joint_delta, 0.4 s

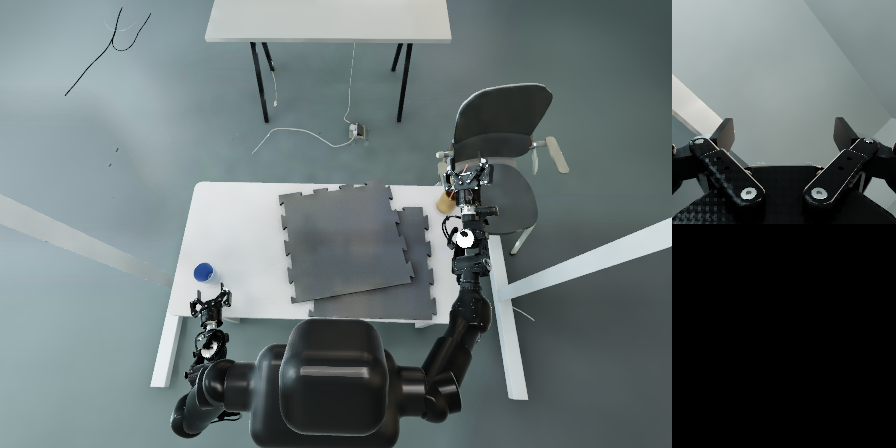R joints 54 -27 62 34 4 23 9, 659 -403 461, 96 3 29, -20 -67 72, 88. L joints 22 17 -80 -68 -46 -26 -5, 298 482 63, 89 32 -32, -33 94 0, 88. Camera 72 -31 1303, 38 3 -93, 3 -100 -1

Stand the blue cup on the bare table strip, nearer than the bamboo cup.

L422501503573491523514500
